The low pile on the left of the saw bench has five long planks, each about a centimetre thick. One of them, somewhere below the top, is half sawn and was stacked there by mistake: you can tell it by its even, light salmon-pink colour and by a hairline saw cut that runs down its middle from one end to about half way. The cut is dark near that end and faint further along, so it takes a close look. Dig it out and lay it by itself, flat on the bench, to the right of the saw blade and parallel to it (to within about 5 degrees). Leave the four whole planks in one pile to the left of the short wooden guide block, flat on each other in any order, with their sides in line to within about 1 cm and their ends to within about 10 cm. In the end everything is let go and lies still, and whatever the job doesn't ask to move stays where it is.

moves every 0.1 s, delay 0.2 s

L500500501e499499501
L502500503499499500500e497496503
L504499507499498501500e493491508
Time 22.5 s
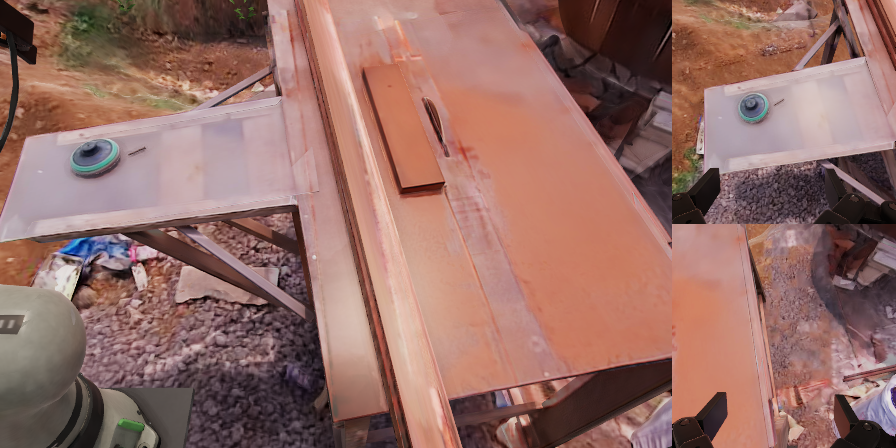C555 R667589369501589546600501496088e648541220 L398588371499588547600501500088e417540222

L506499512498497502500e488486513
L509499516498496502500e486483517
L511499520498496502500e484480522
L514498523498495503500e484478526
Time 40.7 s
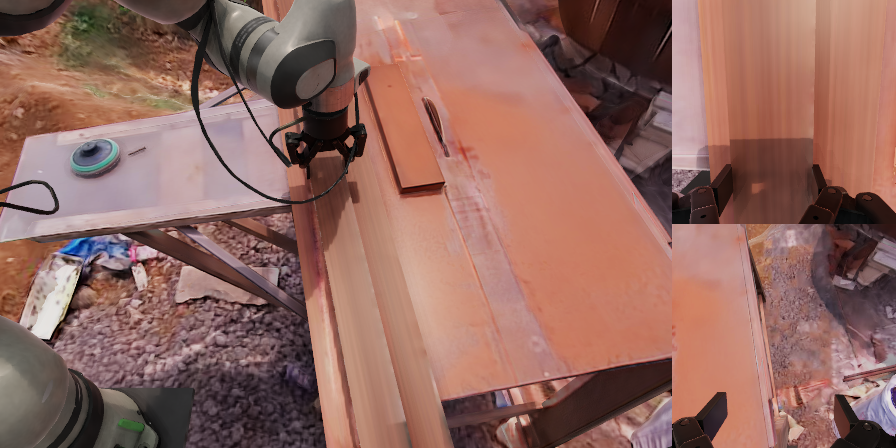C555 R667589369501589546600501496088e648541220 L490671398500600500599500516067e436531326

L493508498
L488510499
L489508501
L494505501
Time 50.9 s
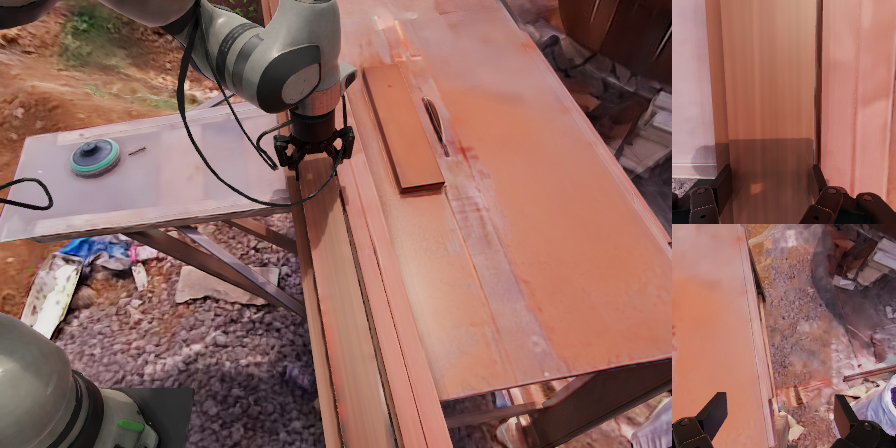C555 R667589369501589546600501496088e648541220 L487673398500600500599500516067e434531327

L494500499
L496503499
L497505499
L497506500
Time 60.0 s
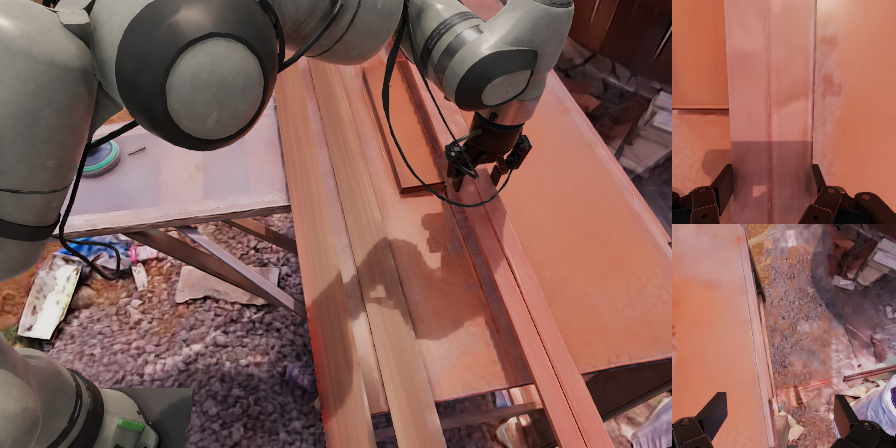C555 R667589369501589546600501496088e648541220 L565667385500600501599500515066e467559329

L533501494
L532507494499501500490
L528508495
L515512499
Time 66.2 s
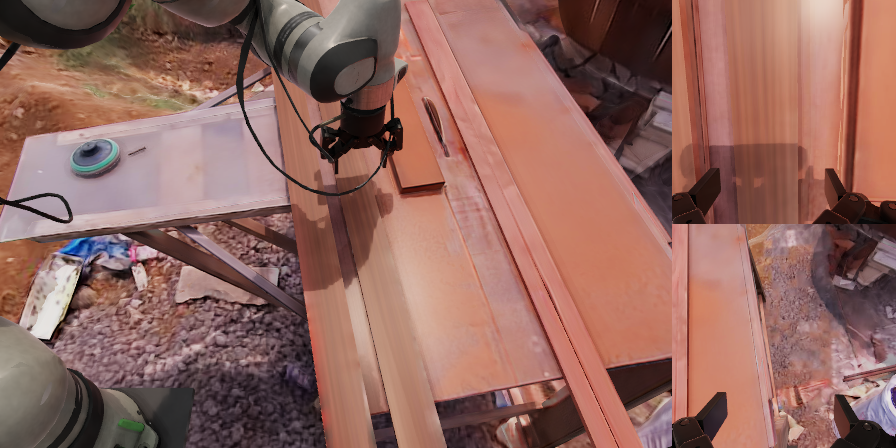C555 R667589369501589546600501496088e648541220 L510674401500600500599500515088e441539333

L498509500
L498509500
L499506500
L499503499
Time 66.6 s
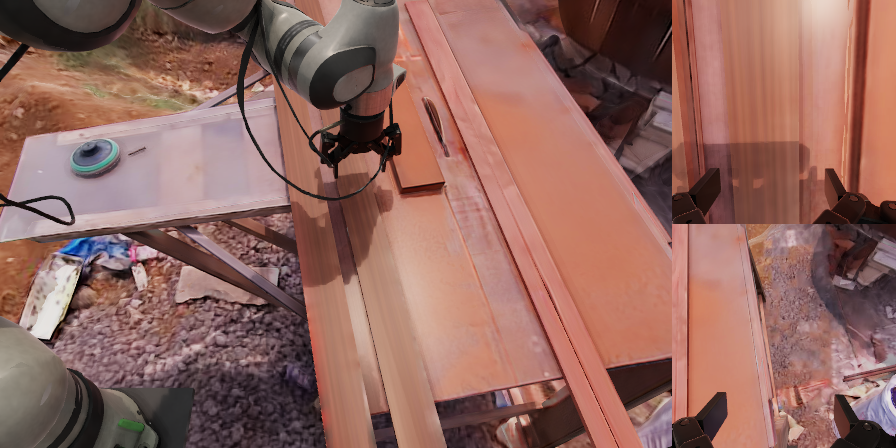C555 R667589369501589546600501496088e648541220 L510677401500600500599500515088e442540334

hold
L498502499
L498502499
L498502499
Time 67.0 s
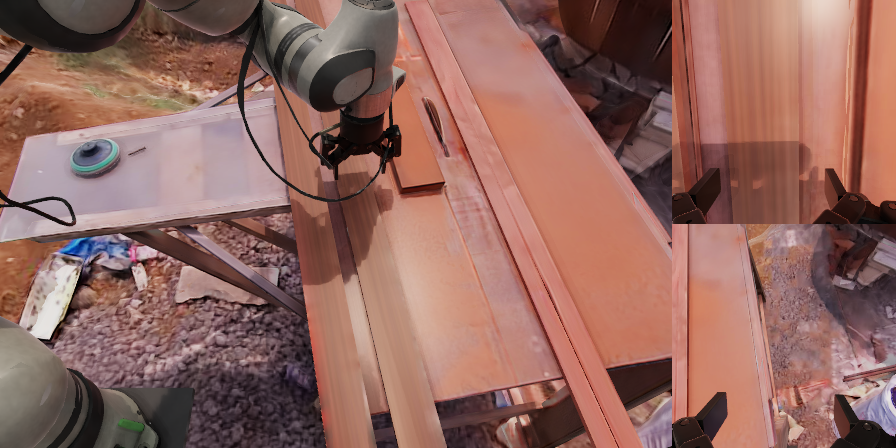C555 R667589369501589546600501496088e648541220 L510677401500600500599500515088e442541334

L499502499
L499502499
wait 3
L495506499
L492511498
L494514499500500499494
L499513500500500499494
L501507501500500500495
L500503500
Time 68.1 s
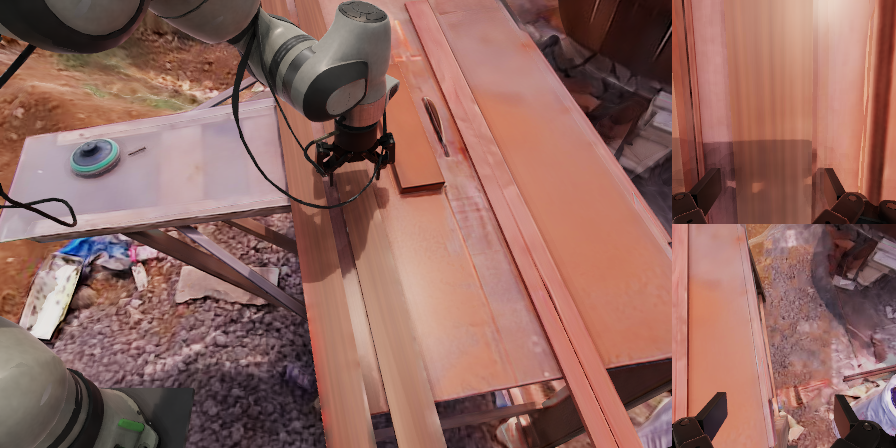C555 R667589369501589546600501496088e648541220 L508682400500600500599500515081e442542335

L500500500500500500460
L499501500500500500460
L499501500500500500460
L500500500500500500460
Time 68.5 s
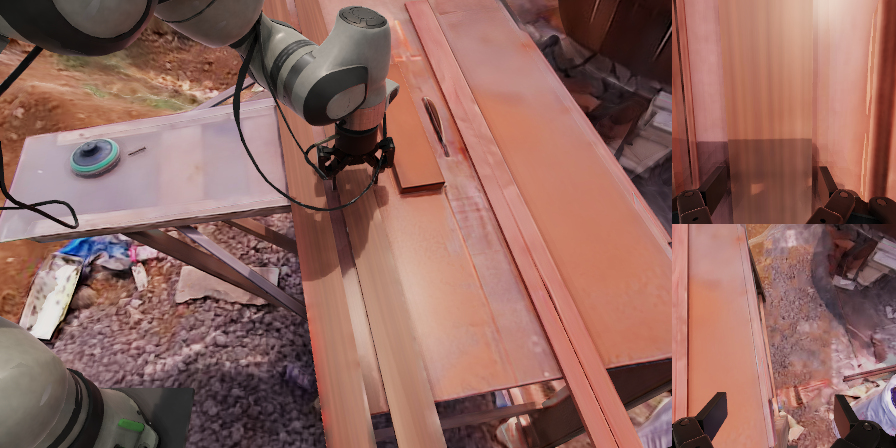C555 R667589369501589546600501496088e648541220 L508683400500600500599500516069e442543336

L500500500500500500460
L500500500500500500460
L500496500500500500460
L500491500
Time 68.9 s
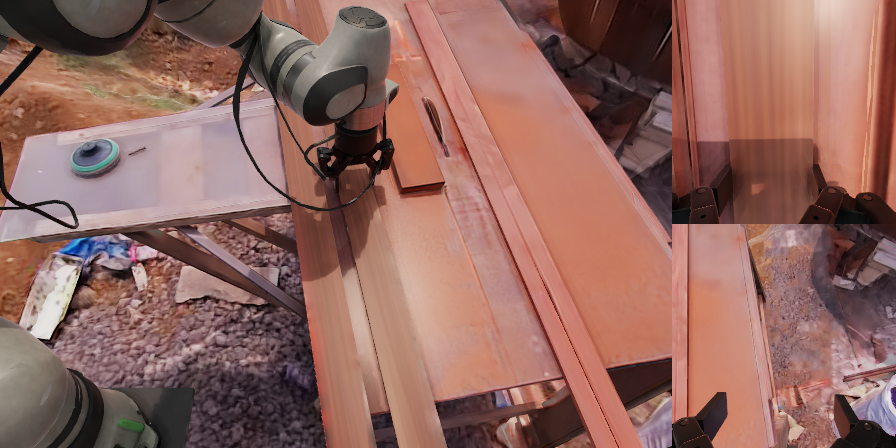C555 R667589369501589546600501496088e648541220 L508683400500600500599500516067e442542336

L500480500
L500471499
L500468499
L499471498
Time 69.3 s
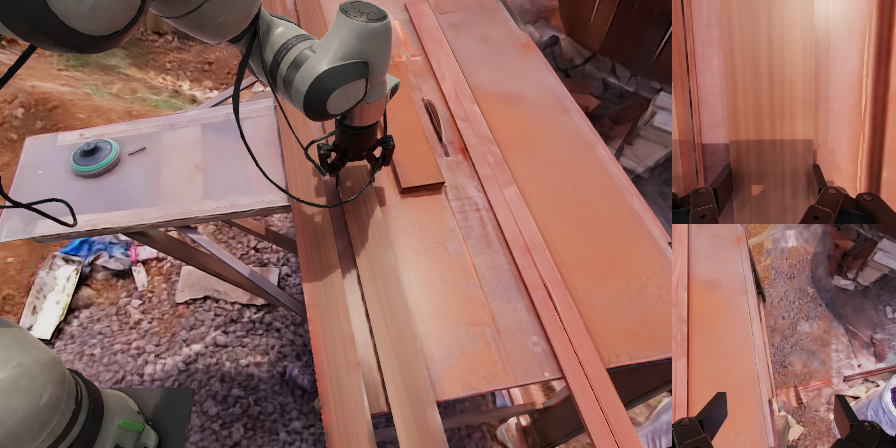C555 R667589369501589546600501496088e648541220 L508677401500600501599500516067e441540334

L500484499
L500493499
hold
hold
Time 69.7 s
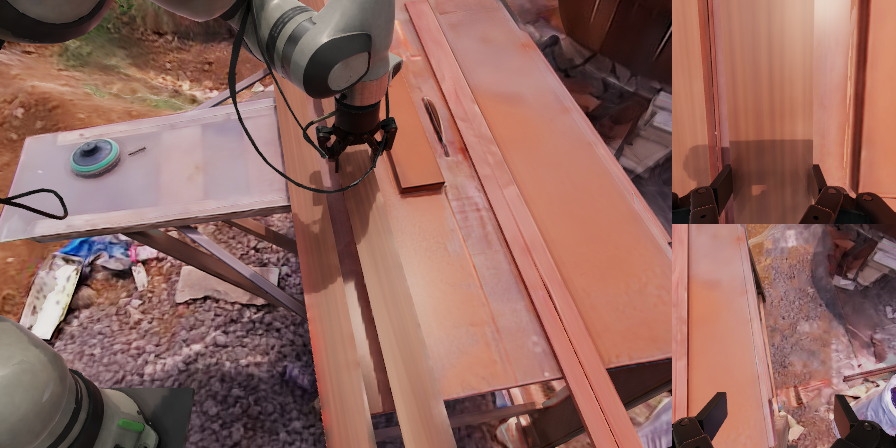C555 R667589369501589546600501496088e648541220 L508670401500600501599500516067e440536331

L501496500
L500497499
L499499499
hold
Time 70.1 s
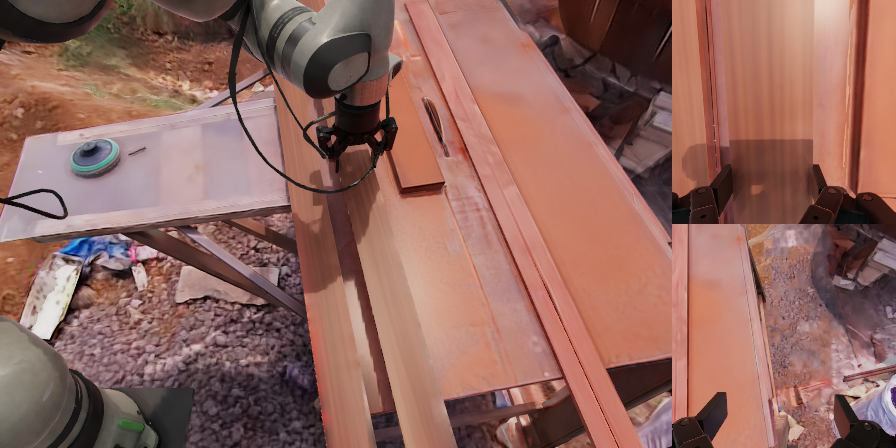C555 R667589369501589546600501496088e648541220 L508670401500600501599500516067e439537331

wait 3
L493499498
L484499497
L472499495
L467499495500501499490
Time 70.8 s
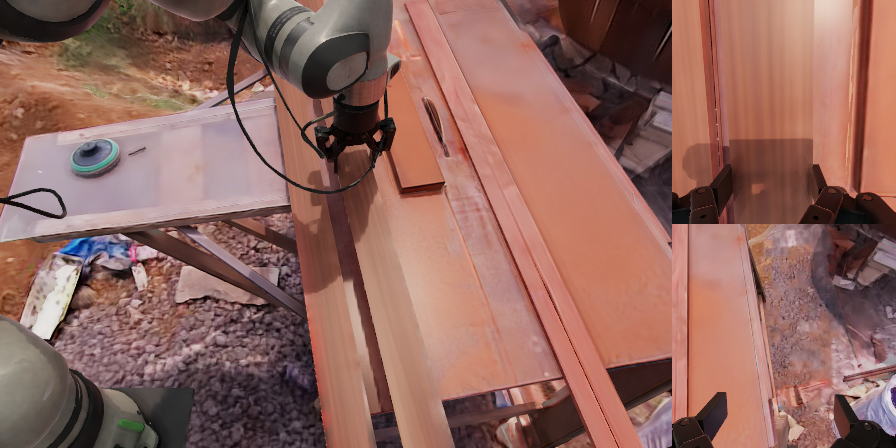C555 R667589369501589546600501496088e648541220 L505670400500600500599500516067e438535330

L472499495
L478500496
L483501496
L483501496
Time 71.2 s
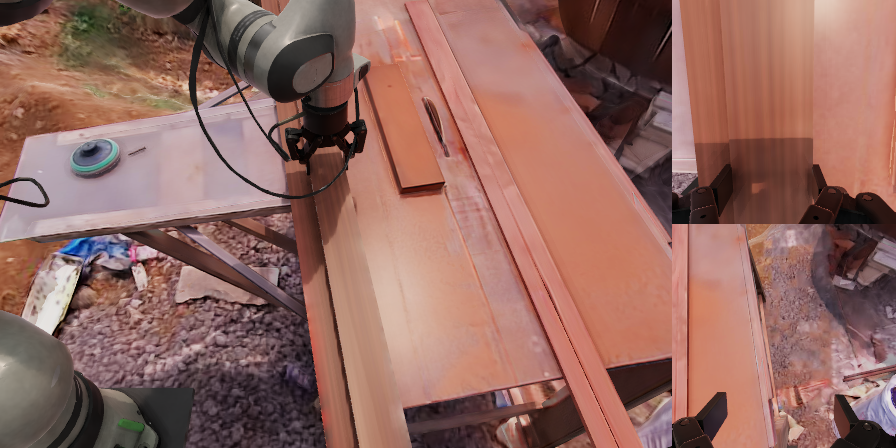C555 R667589369501589546600501496088e648541220 L493670399500600500599500515067e433531327

L484500497
L488499498
L493500498
L495503499
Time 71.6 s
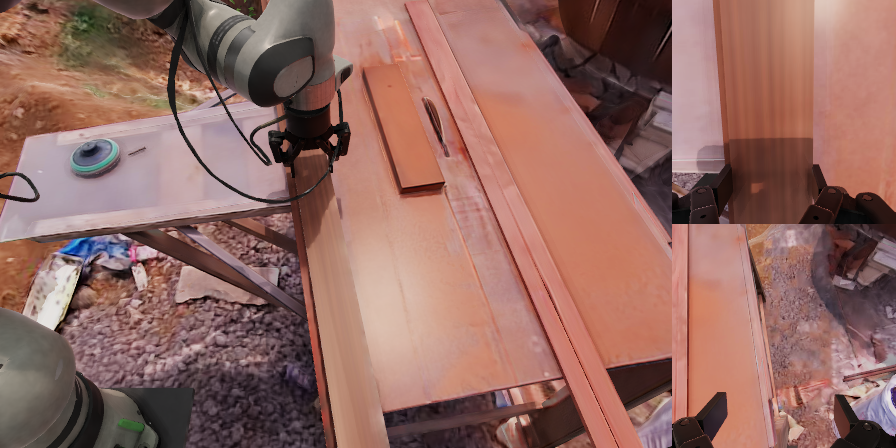C555 R667589369501589546600501496088e648541220 L486670398500600500599500515067e431530326

L496505500
L496506500
L497507500
L497506500
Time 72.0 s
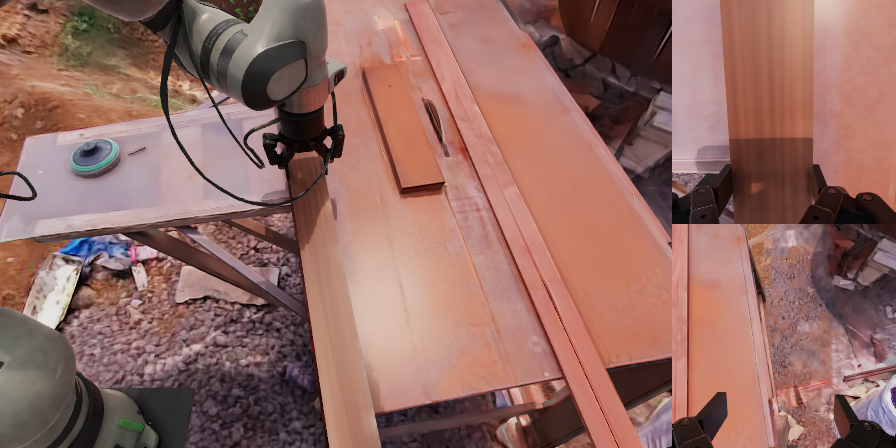C555 R667589369501589546600501496088e648541220 L485672397501600500599499515067e430529326

L498504501
hold
hold
hold
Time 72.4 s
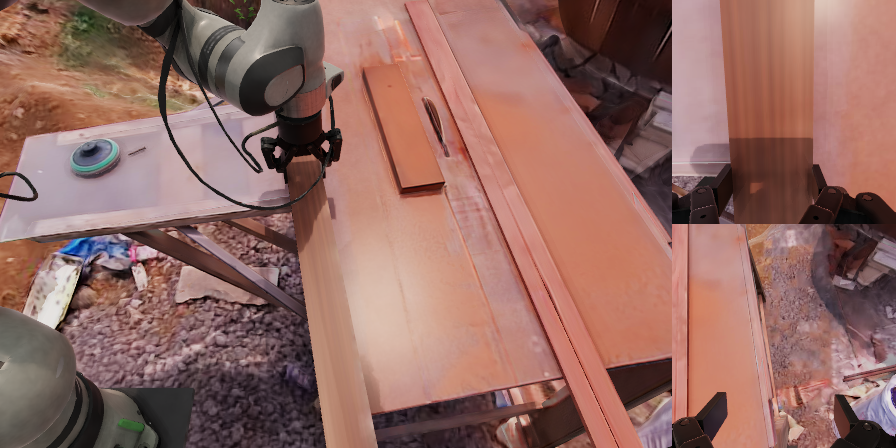C555 R667589369501589546600501496088e648541220 L484673397501600500599499515067e430530327

L500502501
L500504501
L500503501501500500521
L500502501501500500521
L500500500500500501521
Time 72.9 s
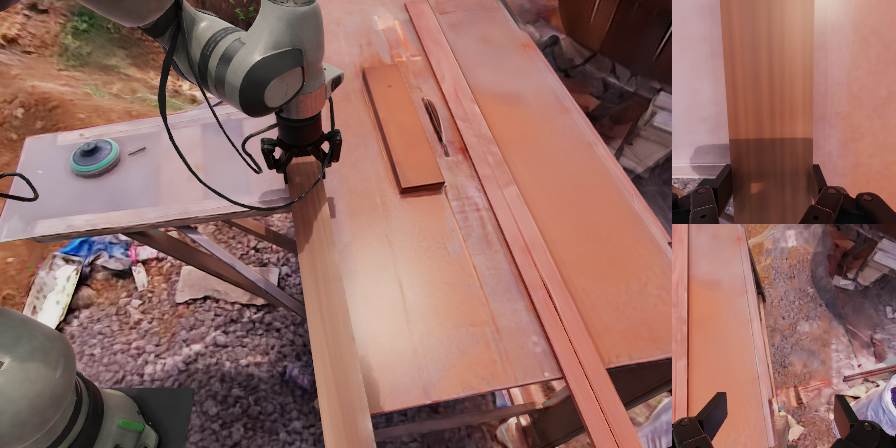C555 R667589369501589546600501496088e648541220 L484674397501600500599499514070e430530327

L499500498500500501514
L499492498500500501505
L499483499
L499466498
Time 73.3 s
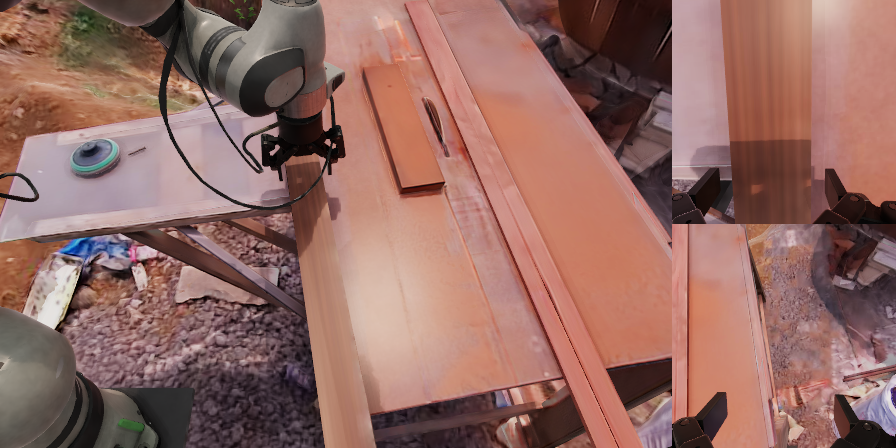C555 R667589369501589546600501496088e648541220 L484671398500600501599499514088e430528324

L499456496
L498451497
L499453497
L500466497
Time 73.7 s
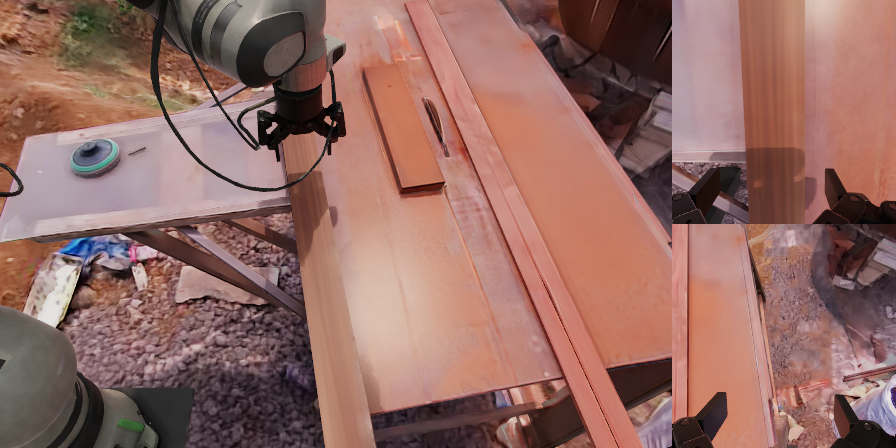C555 R667589369501589546600501496088e648541220 L484655398500600502599500514088e428524317

L500476497
L500491498
hold
L500503498
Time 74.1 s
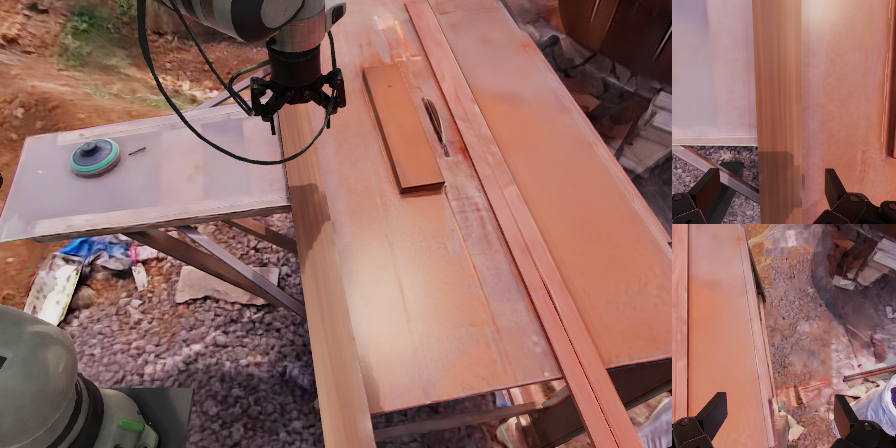C555 R667589369501589546600501496088e648541220 L484643398500600501599500514088e426520310

L500503499
L500503499
L500503499
L500503499
L500503499
L500503499
L500502499
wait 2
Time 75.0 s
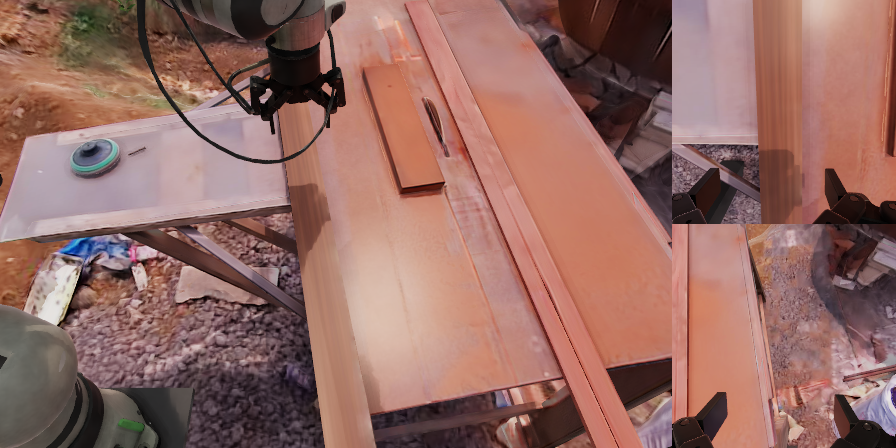C555 R667589369501589546600501496088e648541220 L484644397500600501599500514088e426520310

hold
hold
hold
hold
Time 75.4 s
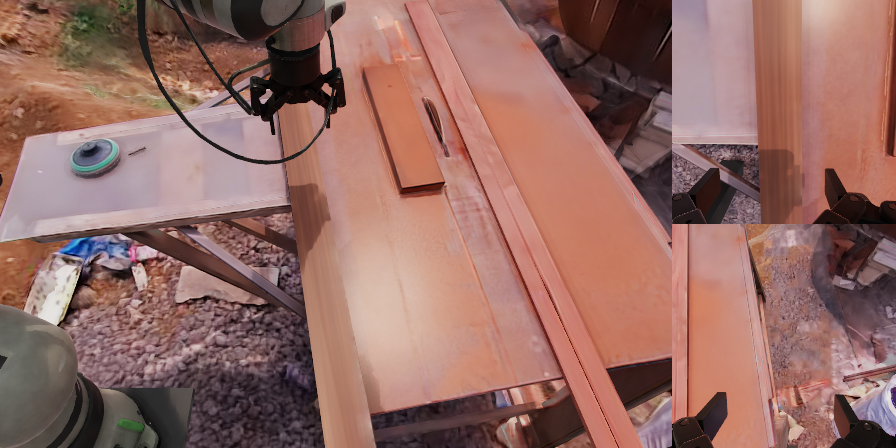C555 R667589369501589546600501496088e648541220 L484644397500600501599500514088e426520310

hold
hold
hold
hold
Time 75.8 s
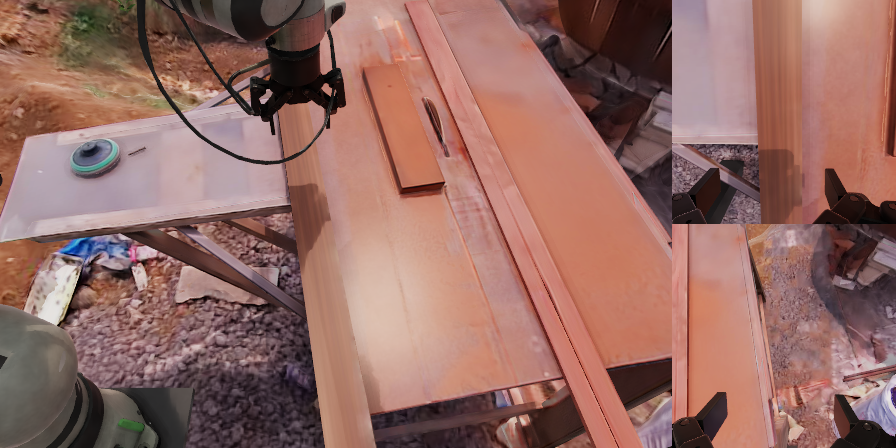C555 R667589369501589546600501496088e648541220 L484644397500600501599500514088e426520310

hold
hold
hold
hold
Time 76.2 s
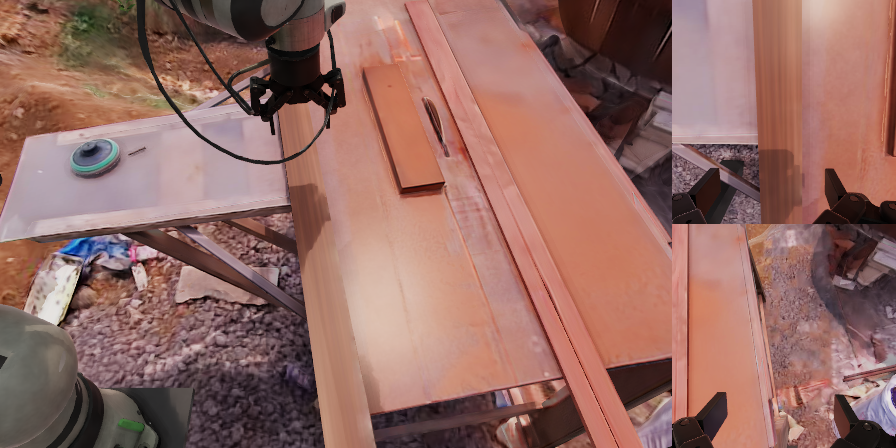C555 R667589369501589546600501496088e648541220 L484644397500600501599500514088e426520310

done
